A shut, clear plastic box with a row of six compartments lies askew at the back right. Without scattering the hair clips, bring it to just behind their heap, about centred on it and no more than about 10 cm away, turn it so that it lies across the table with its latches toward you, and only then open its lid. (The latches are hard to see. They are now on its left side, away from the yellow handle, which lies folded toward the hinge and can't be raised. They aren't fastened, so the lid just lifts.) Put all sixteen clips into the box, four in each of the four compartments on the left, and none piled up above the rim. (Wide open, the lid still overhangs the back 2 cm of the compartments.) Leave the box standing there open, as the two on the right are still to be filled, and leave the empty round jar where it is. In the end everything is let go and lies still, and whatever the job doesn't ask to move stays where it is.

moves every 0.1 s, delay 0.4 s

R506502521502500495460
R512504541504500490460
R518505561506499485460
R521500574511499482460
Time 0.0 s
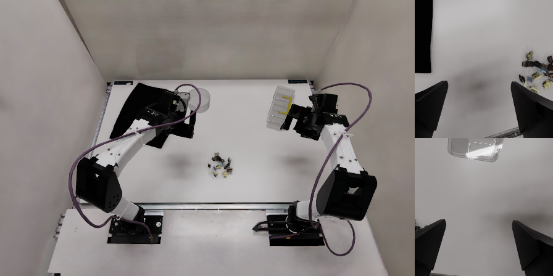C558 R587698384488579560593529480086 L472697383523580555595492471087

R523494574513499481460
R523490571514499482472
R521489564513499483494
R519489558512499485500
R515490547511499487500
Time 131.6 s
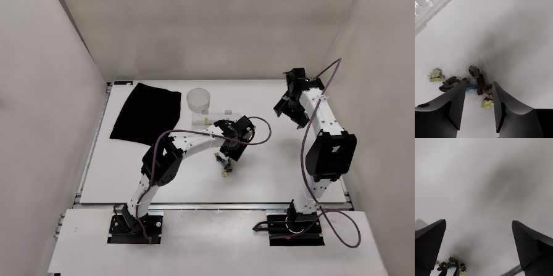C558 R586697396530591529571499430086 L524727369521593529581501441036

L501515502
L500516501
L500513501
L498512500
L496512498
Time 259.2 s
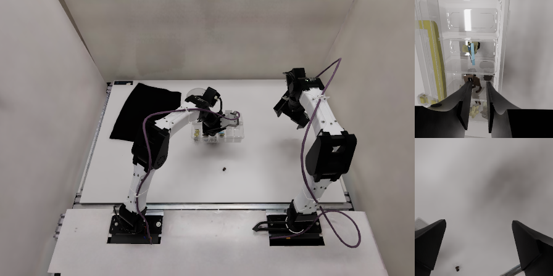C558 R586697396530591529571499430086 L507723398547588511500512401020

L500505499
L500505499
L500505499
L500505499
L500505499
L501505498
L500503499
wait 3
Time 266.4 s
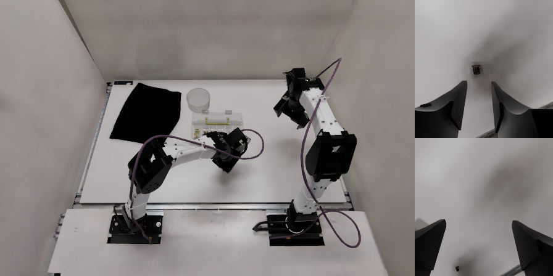C558 R586697396530591529571499430086 L517728357522594527576501435034

L501523501
L500523501
L500519501
L500515500
L499511500
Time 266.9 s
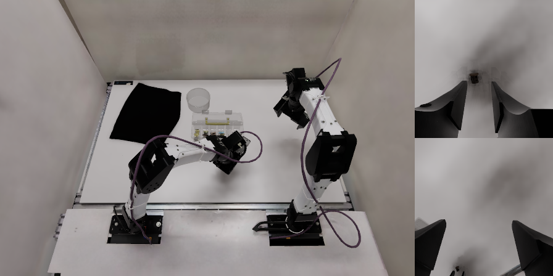C558 R586697396530591529571499430086 L518732357525592529576500435034

L499511500
L498511499499499502494
L498511499499499502494
L498511499499499502488
L498511499499499502488
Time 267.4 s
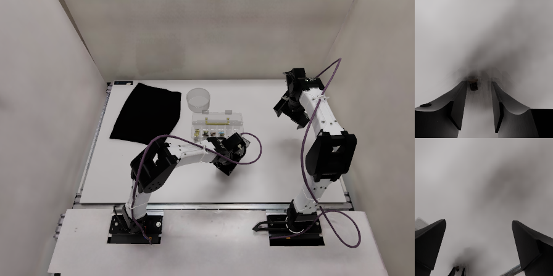C558 R586697396530591529571499430086 L518734358525592529576500435034

L498511499499499502488
L497511499499499502489
L496510499499500503491
L495510500499500503492
L494510499499500503493
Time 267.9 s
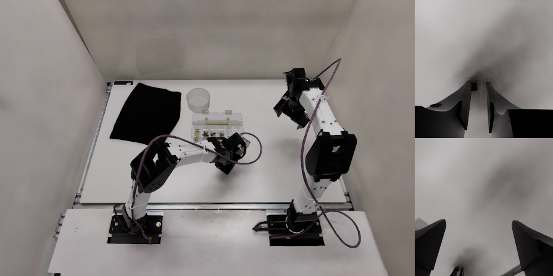C558 R586697396530591529571499430086 L519734358526592529576499435019

L494510500499500503495
L494510500499500503495
L494493499500502503504
L494476499501504504500
L494459499502506504500
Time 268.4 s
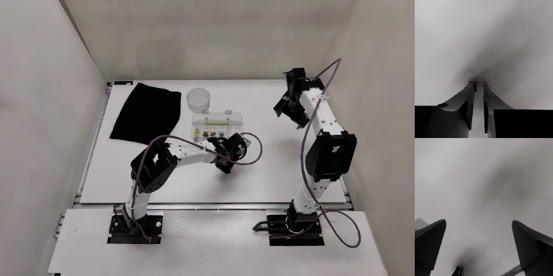C558 R586697396530591529571499430086 L519734358526592530576499435012

L496443499503508504500
L500431504506514501500
L500426506508519500500
L497430513510524501500
L495437519511527502500
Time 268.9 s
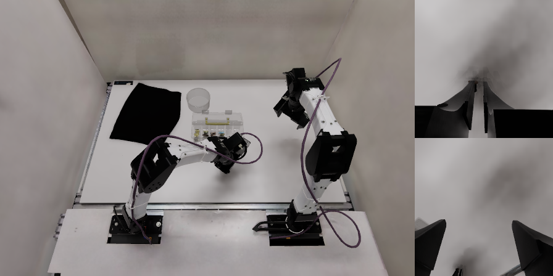C558 R586697396530591529571499430086 L518732357523593528575501434012

L494453528511529503500
L492464535512529503500
L491474543511529502500
L494481548511529502500
L499485538509525501500
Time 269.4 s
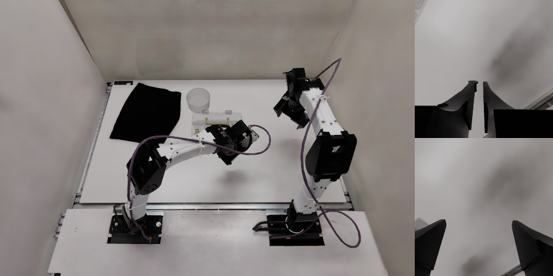C558 R586697396530591529571499430086 L520714362528591531560509421012

L502489539509525500500
L504491540509526500500
L507487537509523498500
L506486540509522497500
L506486536509521497500
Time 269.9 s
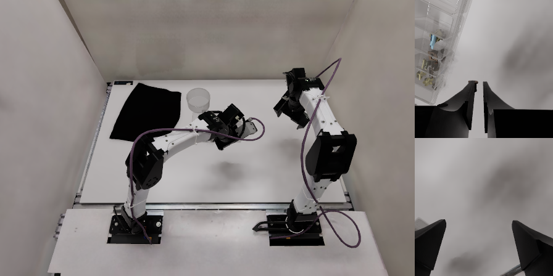C558 R586697396530591529571499430086 L516710375532589533538520410012

L508485533509520497500
L507486530508518497500
L507486521506514496500
L507488517505511496500
L507490514504508495500
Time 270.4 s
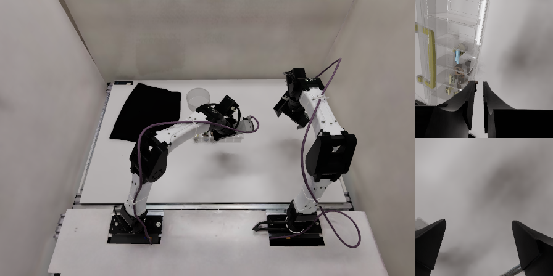C558 R586697396530591529571499430086 L515712388536588530515527405012

L507491515504507495500
L507492515504506495500
L506493516504506495500
L506493515504506495500
L506493515503506495500
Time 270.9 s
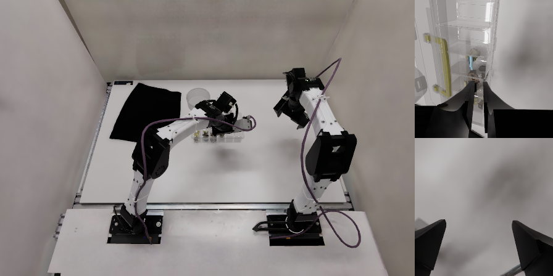C558 R586697396530591529571499430086 L516713393539588529504530405012

L505491512503505496500
L505490510502504496500
L505486509503504495500
L506484508503503495500
L506484508503503495500
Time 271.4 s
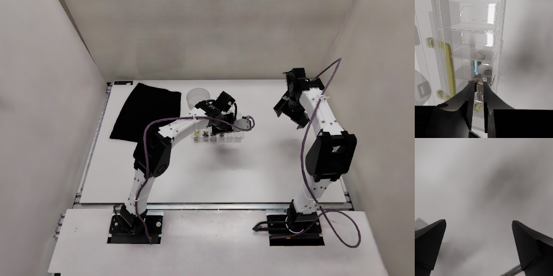C558 R586697396530591529571499430086 L516715396540587529501531405012

L505484508503503495500
L505484508503503495500
L505484508503503495500
L505484508503503495500
L505485508502503495500
L505485507502502496500
L505486506502502496500
L504488504502502497500
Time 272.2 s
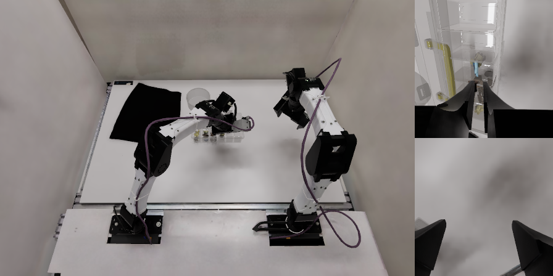C558 R586697396530591529571499430086 L516716396540587529500531405012

L503491503501502497500
L503491503501502497500
L503491503501502497500
L503491503501502497500
L503491503501502497500
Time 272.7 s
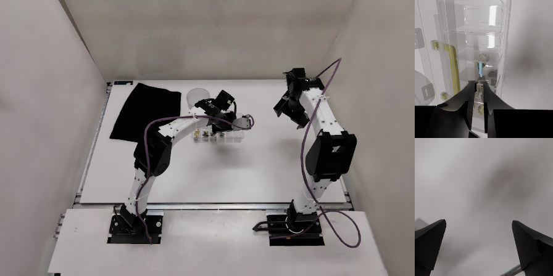C558 R586697396530591529571499430086 L516715398542586529500532405012

L502491503501502498500
L502491503
L501493502
L500497500
hold
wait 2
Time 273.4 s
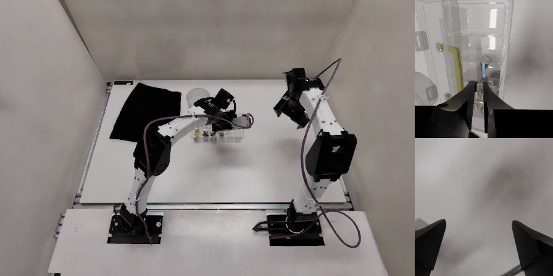C558 R586697396530591529571499430086 L517713398544585529499533406012

L499501500
L500504501
L500507503
L500509503
L500512505
L501514505
L501515505
L501515504
L500515503
L500516503
L500518503
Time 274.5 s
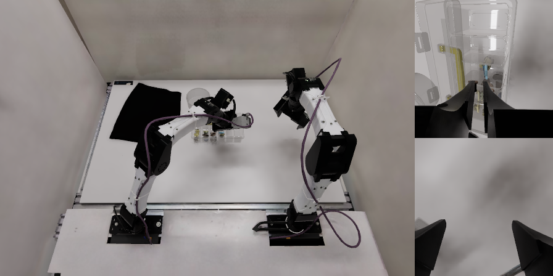C558 R586697396530591529571499430086 L517714399544585529499533406012

L499518502
L498520500
L498520499
L498521499
L498521495
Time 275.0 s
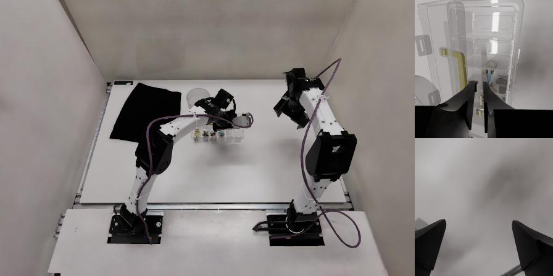C558 R586697396530591529571499430086 L518716401545584530499534406012

L497522492
L497520491
L499516490
L500512488
L498513485
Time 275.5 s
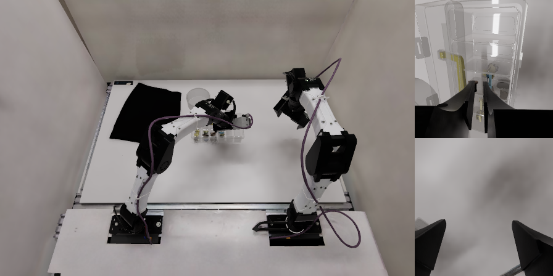C558 R586697396530591529571499430086 L518719402545584530499535406012

L495513485497499502500
L495513486497499503500
L495513486496499503500
L495513485496499504500
L495513485496499504500
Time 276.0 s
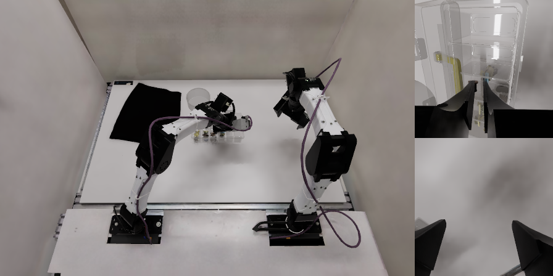C558 R586697396530591529571499430086 L519721402546583532499536407012

L495513485496499504500
L495513485496499504500
L495513485496499503500
L495513486496499504500
L495512487495499503500
L496512488495499503500
L496512488495499503500
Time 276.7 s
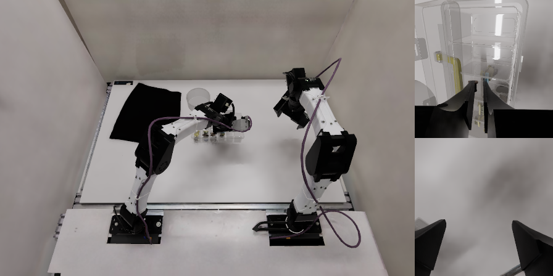C558 R586697396530591529571499430086 L519721402547582533500537407012

L496512488495499503500
L496510487495499503500
L496508486494499503500
L496506484494499503500
L496504483494499503500
L496505483494499503500
L496505484494499503500
L496505485495499503500
L495505486495499503500
L495505486495499503500
L495505486495499503500
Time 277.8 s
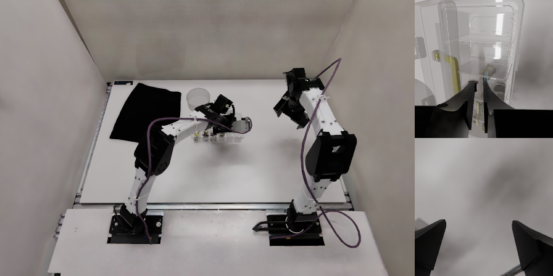C558 R586697396530591529571499430086 L518721401546582533500538407012

L495505486495499502500
L495505486495499502500
L495505487495499502500
L497504488495499502500
L497504488495499502500
L497504488495499502500
L497504488495499502500
L497504488495499502500
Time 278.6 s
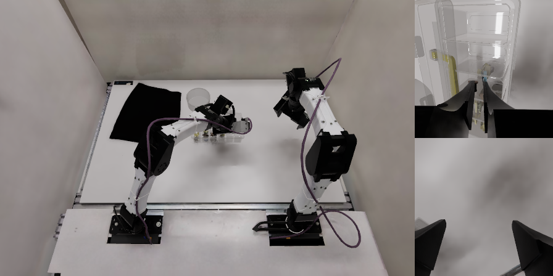C558 R586697396530591529571499430086 L518721401546583533500537407012

L497504489496500502500
L497504489496500502500
L497504490496500502500
L497504490496500502500
L497504490496500502500
L497504490496500502500
L497504490496500502500
L497504490496500502500
L497503492497500502500
L497504494497500501500
L498503497
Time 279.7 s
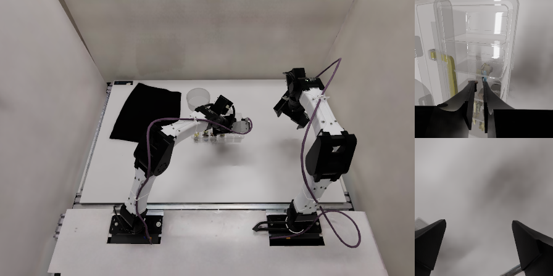C558 R586697396530591529571499430086 L518721400546583533500537407012

hold
L502497504
L503496505502500498500
L505494507503500497500
L504494507503500497500
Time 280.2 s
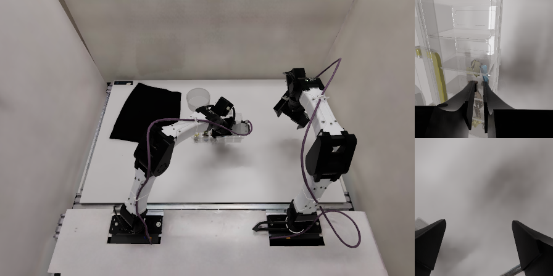C558 R586697396530591529571499430086 L516723396542586529499532405012

L504494508503500497500
L505494508503500497500
L504494508504500497500
L504497510504500497500
L504499512504500497500
L504499514504500497500
L505501515504500497500
L504504517504500497500
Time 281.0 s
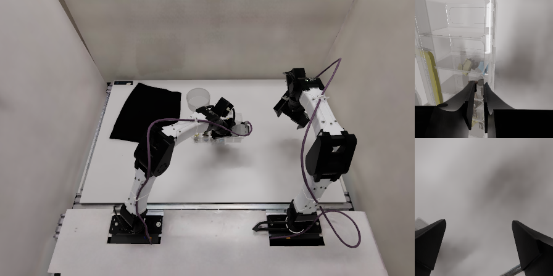C558 R586697396530591529571499430086 L516724395542587527499530405012

L504505518504500497500
L505505518504500497500
L506504516504500497500
L505503515504500497500
L505502515504500497500
L504502515504500497500
L504502515504500497500
L504502515504500497500
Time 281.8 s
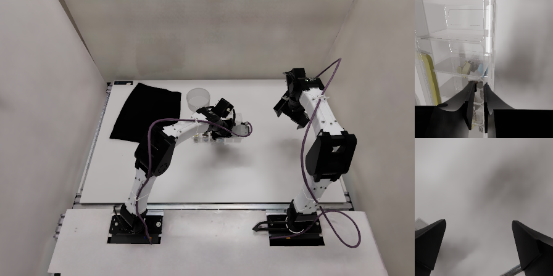C558 R586697396530591529571499430086 L516725395542587527499530405012

L504502515504500497500
L505502515504500497500
L505501514504500497500
L503499512503500498500
L502497510503500498500
L502497510503500498500
L502497510503500498500
L502497510503500498500
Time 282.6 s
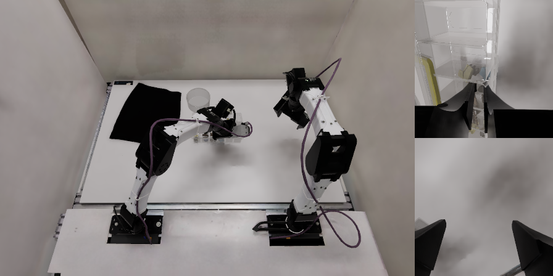C558 R586697396530591529571499430086 L517726396543586528499531405012

L502497510503500498500
L502497510503500498500
L502497509
L502497507
L501496505
L501496503
L501496502
L501496502
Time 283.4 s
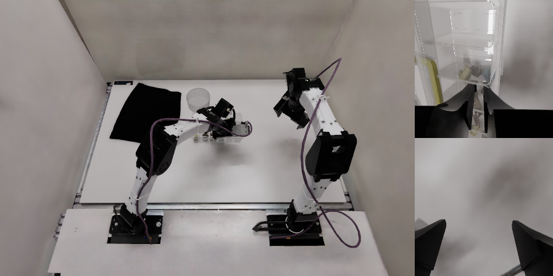C558 R586697396530591529571499430086 L517726398543585529500532405012

L501496502
L501496502
L501496502501501500514
L501496502501501500506
L501496501
L500498500
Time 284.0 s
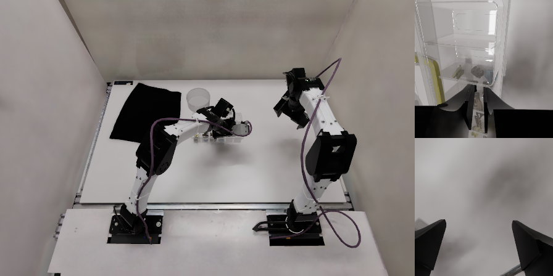C558 R586697396530591529571499430086 L518726398544585529500533405012

L501498499
L501498499
L501498499
L501498499
L501498499
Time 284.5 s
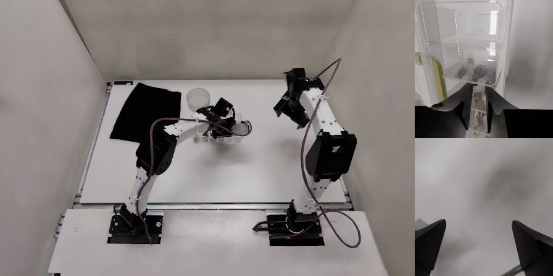C558 R586697396530591529571499430086 L518726399544585530499534406018

L501479497
L502461495
L500445492499500499500
L497436487498500498500
L480435478493499488500
L466431470489498478500
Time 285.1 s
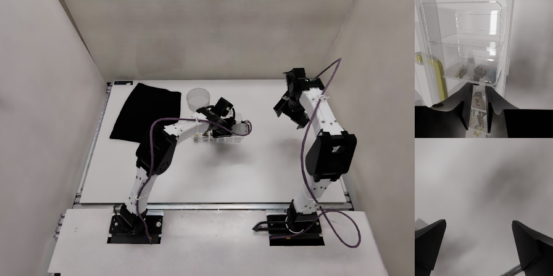C558 R586697396530591529571499430086 L518724399544585530499534406018

L450434468490498477500
L442440471492497481500
L448458473494499488540
L455477470494502494540
L461491470494504498540
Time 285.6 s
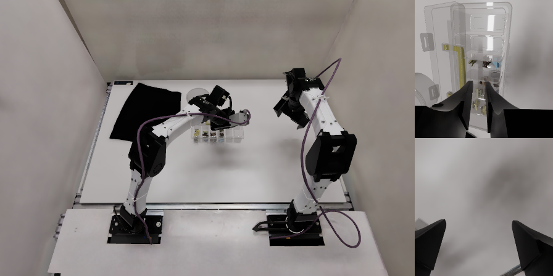C558 R586697396530591529571499430086 L514706397553581527503530405018

L465495472494504500530
L470493477496504500526
L474492479497503500514
L482494480498503500500
L487497480497503500500
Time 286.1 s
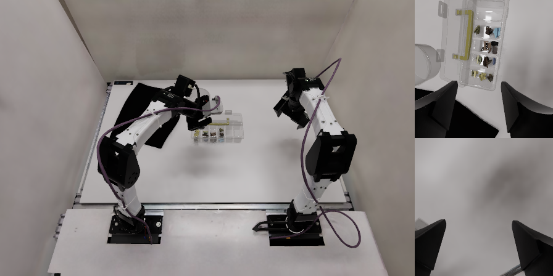C558 R586697396530591529571499430086 L494691393562574527511526404066

L492498482497503499500
L495499483497502499500
L496499484497501499500
L497498485
L497497486
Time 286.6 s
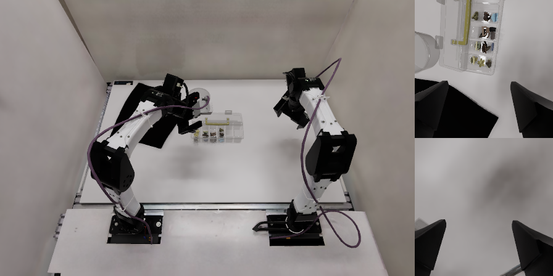C558 R586697396530591529571499430086 L487689391562574526510526404085

L497497486
L497497486
L497497486
L497497486
L498497487
L499498492
L499501496
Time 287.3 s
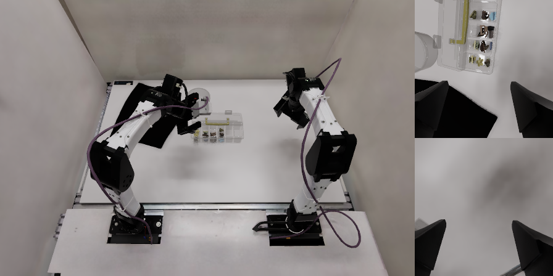C558 R586697396530591529571499430086 L486690391563574525509525404085

L500503498
L500504499
L500504499
L500503499
L500503499
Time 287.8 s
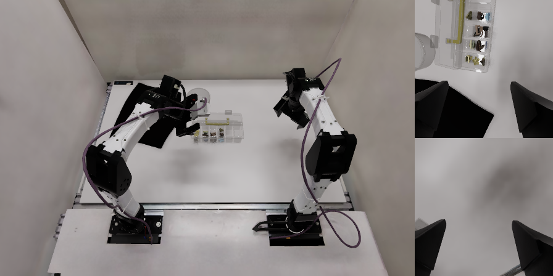C558 R586697396530591529571499430086 L485688388564573524509524403085

L500503499
L500503499
L500503500
L500503500
L500503500
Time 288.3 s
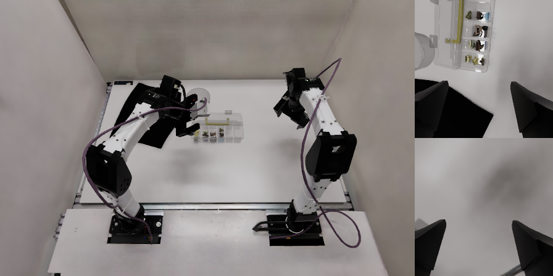C558 R586697396530591529571499430086 L485688387563573524509524403085

L500503500
L500503500
L500503500
L500503500
L500502500
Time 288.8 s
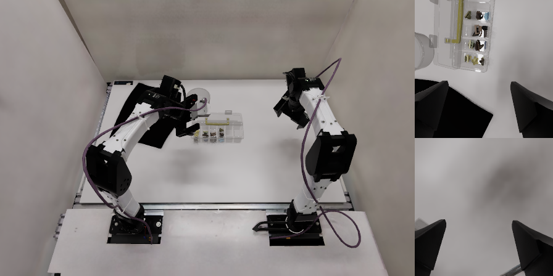C558 R586697396530591529571499430086 L485688387563574524509524403085

hold
hold
hold
L500502500
done
